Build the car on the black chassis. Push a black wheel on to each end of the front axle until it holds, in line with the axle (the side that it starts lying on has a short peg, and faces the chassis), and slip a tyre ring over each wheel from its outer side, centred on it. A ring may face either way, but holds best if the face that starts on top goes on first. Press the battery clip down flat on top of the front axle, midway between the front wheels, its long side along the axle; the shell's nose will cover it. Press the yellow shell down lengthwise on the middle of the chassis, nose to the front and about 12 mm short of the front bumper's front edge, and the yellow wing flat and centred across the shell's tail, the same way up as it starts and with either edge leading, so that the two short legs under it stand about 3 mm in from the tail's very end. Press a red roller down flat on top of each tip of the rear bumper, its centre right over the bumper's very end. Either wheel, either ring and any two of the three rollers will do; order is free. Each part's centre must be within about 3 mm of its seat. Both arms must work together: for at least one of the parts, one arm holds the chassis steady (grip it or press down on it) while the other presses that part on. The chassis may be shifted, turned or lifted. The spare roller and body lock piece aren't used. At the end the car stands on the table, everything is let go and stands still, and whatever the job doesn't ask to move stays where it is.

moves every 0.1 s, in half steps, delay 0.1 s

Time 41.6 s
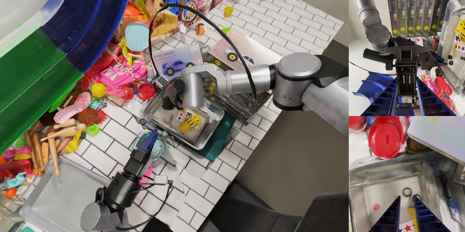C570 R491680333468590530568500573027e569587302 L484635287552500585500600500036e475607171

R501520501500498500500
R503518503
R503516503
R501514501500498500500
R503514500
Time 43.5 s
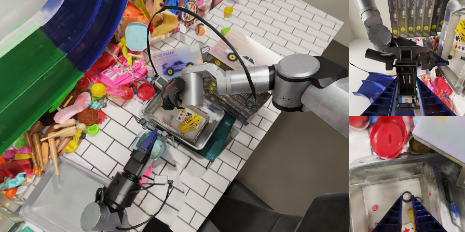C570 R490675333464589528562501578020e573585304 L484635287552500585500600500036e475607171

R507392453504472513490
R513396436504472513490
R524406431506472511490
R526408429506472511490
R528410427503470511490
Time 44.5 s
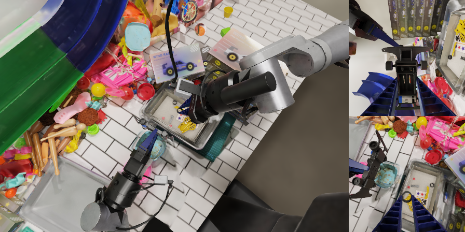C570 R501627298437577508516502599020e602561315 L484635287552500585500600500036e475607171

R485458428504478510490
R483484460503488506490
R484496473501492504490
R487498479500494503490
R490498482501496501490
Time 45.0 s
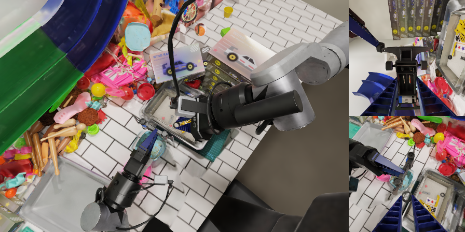C570 R498622286432573501503501600020e600560315 L484635287552500585500600500036e475607171

R489496486501496501490
R492496489501496501490
R493498490
R493498490501496501490
R494498489
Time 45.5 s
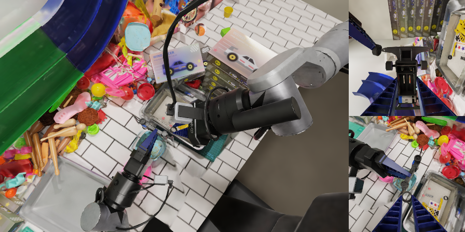C570 R496622283431573500500500600020e598562315 L484635287552500585500600500036e475607171

R494498492
R497498497
hold
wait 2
R486506503503498503490
R476514504
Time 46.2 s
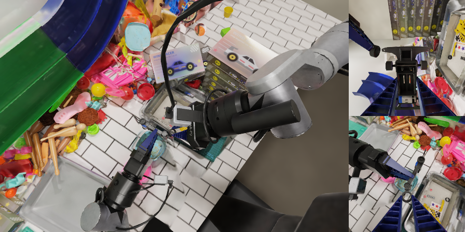C570 R494622282431572500499499600020e596563315 L484635287552500585500600500036e475607171

R484514501
R487514501
R486514500
R492510500
R494506500
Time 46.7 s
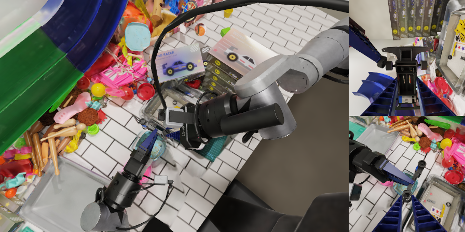C570 R490625282430572500499499600020e592565314 L484635287552500585500600500036e475607171

R492504500500500497490
R492504500500500486490
R490502501501500479490
R492500503501500473490
R494500503500500466490
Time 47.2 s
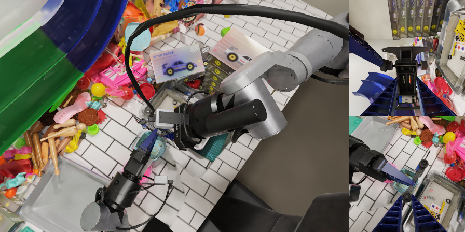C570 R489626282442582499498500600020e584564313 L484635287552500585500600500036e475607171

R494500503500502472490
R496504504501502479490
R497508503501500490490
R499508501
R500504503
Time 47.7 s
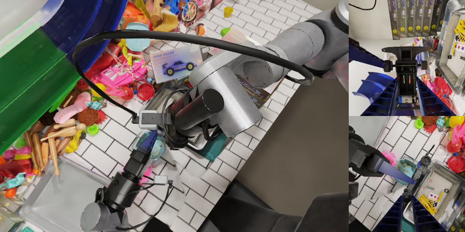C570 R488628282456590500499500600020e573561311 L484635287552500585500600500036e475607171

R500502503
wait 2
R499500501500500500514
R499498501501500501508
R500498500501500501505
hold
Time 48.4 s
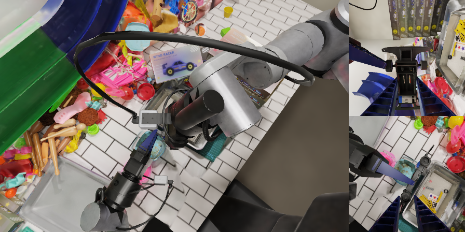C570 R488628282455590500499499600028e574561311 L484635287552500585500600500036e475607171

hold
hold
R516484504500506500500
R534468509500512500500
R542472528501522501506
R545488545503530503506
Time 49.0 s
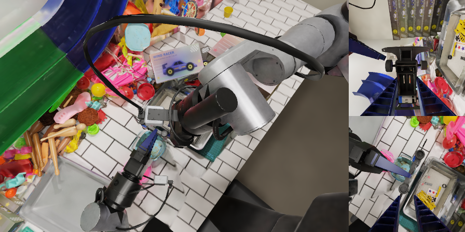C570 R494624285456589505509499600030e578559312 L484635287552500585500600500036e475608171

R532498535503520503500
R527508535501520501500 L500500500520500534490
R530518550501530501500 L500500500541500569490
R524516541501524501500 L496500499531500548490
R517528537501524501490 L494500500531500548490
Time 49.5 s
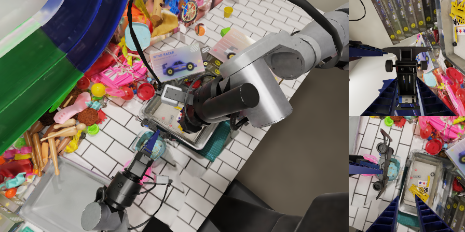C570 R502626296456588516532498595033e586559314 L484635287553500585468593519036e477609172

R513540547501530501490 L496502501542500571490
R513534535501522499494 L496500501531498548490
R504538533500522500500 L496498499531498548490
R499550538501530501500 L497500497542500568490
R501542527500524500500 L496500499531500548490
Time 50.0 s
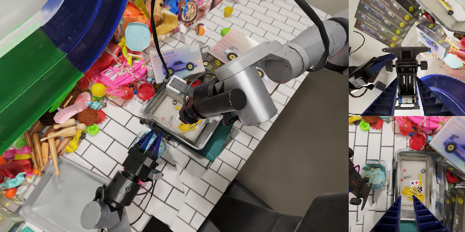C570 R503636307460587529556498583024e587563314 L484635287553501585424546547036e479611175

R499542527500522500500 L496500501531500551490
R493552538503530503500 L497500500542500571490
R499546524500524500500 L496496501531498548490e511506511
R499544524500524500500 L503498483511498514490e511514480
R491552537501532501500 L509498463
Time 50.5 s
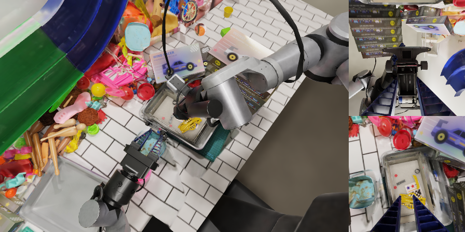C570 R501646315466586537573499568024e582571312 L485635286552500585415499552036e481612175

R497546525501522499500 L506500469
R499542527503522500500 L513498459
R494550534501530501500 L520498441
R499544527500524500500 L516504448
R496544530501526501500 L514498460
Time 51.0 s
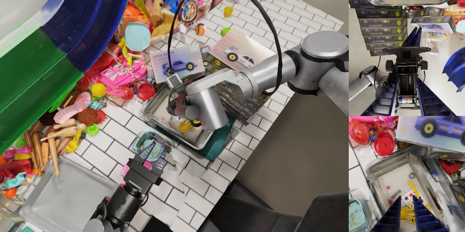C570 R500658323475586545587499549024e576579308 L488636274552500585415500552036e483615162

R493552533501530501500 L511496463
R496544524500522500500 L507500467
R497534523501520501500 L503498486
R496532521501520501500
R497530517500516500500
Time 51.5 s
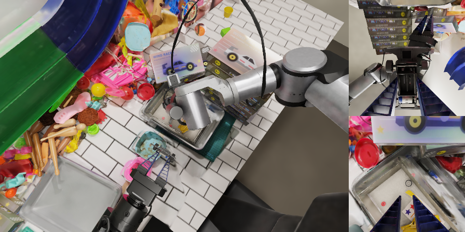C570 R499669329484585550596500529024e569585303 L490635268552500585415500552036e485616156

R499524516500514500500
R497520511500512500500
R497512508501508501500
R497508506501506501500
R499512504500506500500
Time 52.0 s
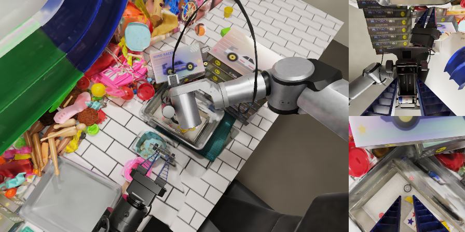C570 R498674332489585552598500520024e565588300 L490635268552500585415500552036e485616156

R497512503
R499510504501506501500
R497510503501506501500
R497510500
hold
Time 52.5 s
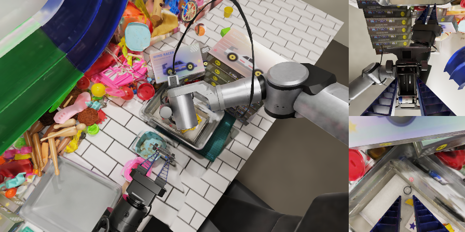C570 R498676333491584553599501516024e564589298 L490635268552500585415500552036e485616155

hold
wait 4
R501506499500502500500
R501512499
R501518499
R503524500
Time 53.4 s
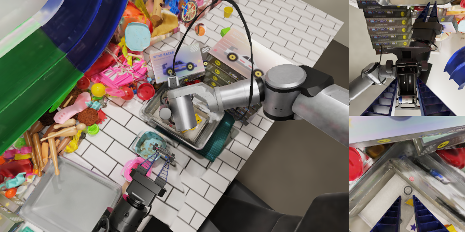C570 R498679333491584553599501515024e563591297 L490635268552500585415500552036e485616155

R504526499499500499500
R504522499
R503514500
R501510504
R500510508
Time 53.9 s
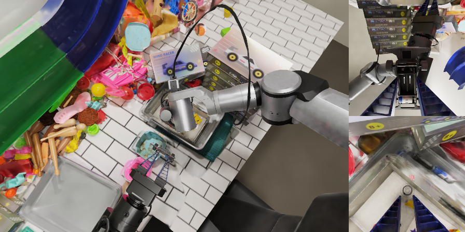C570 R498683333491585552599501515024e562593295 L490635268552500585415500552036e485616155

R500510508
R501508507
R500506508
R500506508
R499502504499502499476
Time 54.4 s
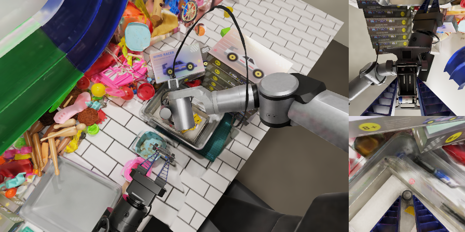C570 R498686335492585553599500515024e561593293 L490635268552500585415500552036e485616155

R499500501499502499476
R497498500500500500481
R497498500499500501481
R497498500499500501481
hold
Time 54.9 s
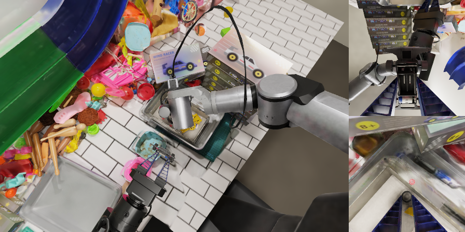C570 R498686335492585552599500514020e561593294 L490635268552500585415500552036e485616155

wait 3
R496474499501496501490
R492448494501492501490
R489434489504478504490
R487432482504466507490
R497438475503462506490 L500500500523500540490
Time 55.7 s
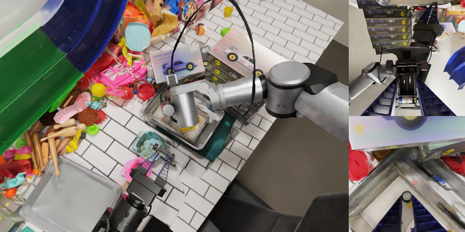C570 R496673334482583552596503529020e568588301 L490635268552500585415500552036e485616156

R501442467503462506490 L500500500545500576490
R504444465504462507490 L500498500552502584490
R504444462504460507490 L499502501552500584490
R509444458504460507490 L497500503552500584490
R510446456504462507490 L500498500552500584490
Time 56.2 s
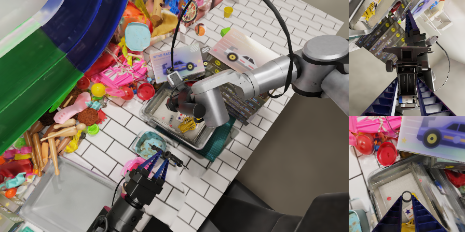C570 R497657325459580545579506561020e584579310 L490635268552500585450419531036e487618158

R510448456504462507490 L499498501552500584490
R509446455504462507490 L501498501551502585490
R511446455503462506490 L511498517528500548490e518512518
R510446456503462506490 L521496533506500508490e520512525
R510446459504464507490 L534496548
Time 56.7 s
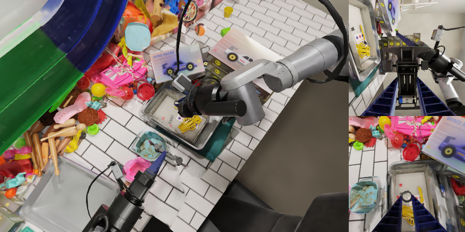C570 R500643314441576529552507585020e598568314 L492635271552501585500400501036e490619162

R507446459504464507490 L535498558
R506466475503478506490 L527500538
R504464476503478506490 L510500513
R507454462503466506490
R503448455504464507490
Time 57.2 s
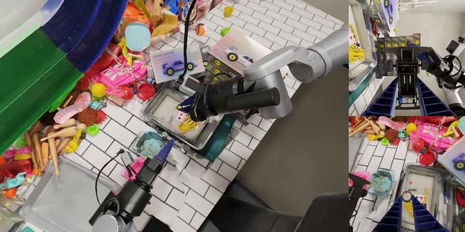C570 R502631305431571513525506597020e607559314 L496635279552501585500400501036e492620167

R499452451504464507490
R492462446504464507490
R487472450504468507490
R492484466503478503490
R489492475503484503490 Le490494496
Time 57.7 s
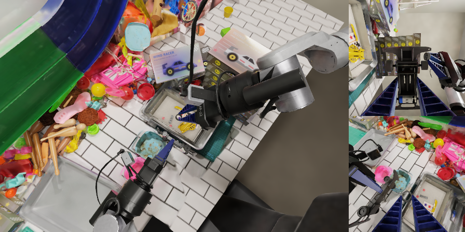C570 R500622292426567494495503600020e610553314 L497635279552501585500400501036e492620167

R486496475503484503490 Le489494494
R486500472500484503490
R487500479500488503490
R492502486500490500490
R494500489500492500490
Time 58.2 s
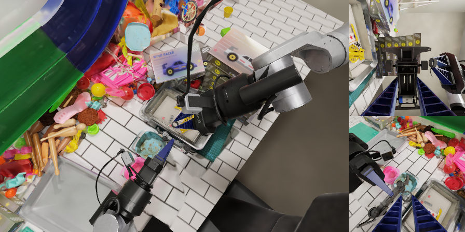C570 R497621286426566485482502598020e608553314 L497635279552501585500400501036e491620166

R493500493501494501490
R493502490
R493504490500494500490
R493504490500492500490
R494502492
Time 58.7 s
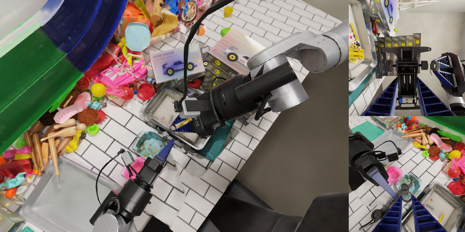C570 R495621284426565481476501597020e606553314 L497635279552501585500400501036e491620166

R497502494
hold
hold
hold
R490514496500498500490
R482522493
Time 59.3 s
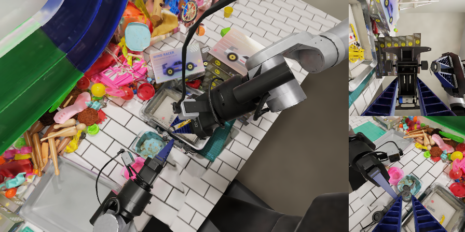C570 R494622283426565481475501597020e604554314 L497635279552501585500400501036e491620166

R487518496
R490516499
R489516500
R494512500
R496508501
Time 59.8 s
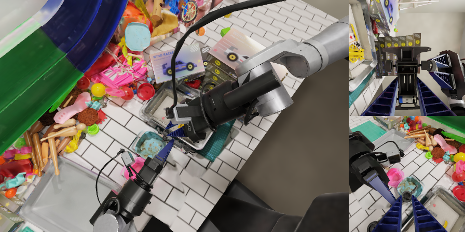C570 R490625282426565480474501597020e600557315 L497635279552501585500400501036e491620166

R494508500500500497490
R493506499504500487490
R493502499506500480490
R493502499507500473490
R496502501509500466490
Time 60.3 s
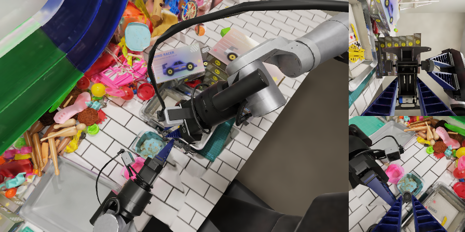C570 R489627281437575483475501597020e593556315 L497635279552501585500400501036e491620166

R496500501509498472490
R497504503507500482490
R499506501503500492490
R499508501
R501506501
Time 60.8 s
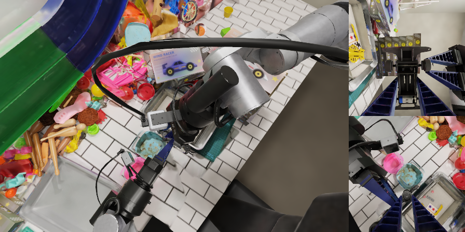C570 R489628281449585486474501597020e582554313 L496635279552501586500400501036e491620166

R500504500
hold
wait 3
R500500500500500500514
R500500500500500500508
R500500500500500500505
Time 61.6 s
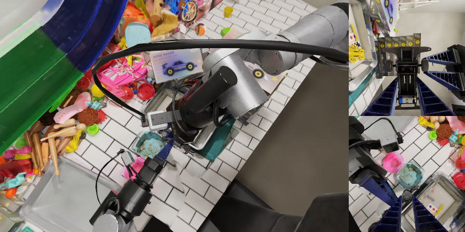C570 R489628281449585486474501597029e583553313 L497635279552501585500400501036e491620166

hold
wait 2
R518482510
R538464521501504499500
R542480543503508497490
R537504551500508497490
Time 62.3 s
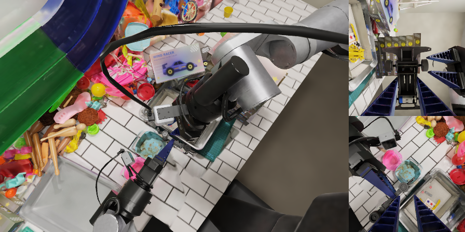C570 R494624286449585488477500597024e588552314 L497635279552501585500400501036e491620166

R538518558499508496495
R521510538500506497500
R503528528500506497500 L500500500486500475490
R497550531500506497500 L500500500470500450490
R500564537500508494500 L499504499466500446490
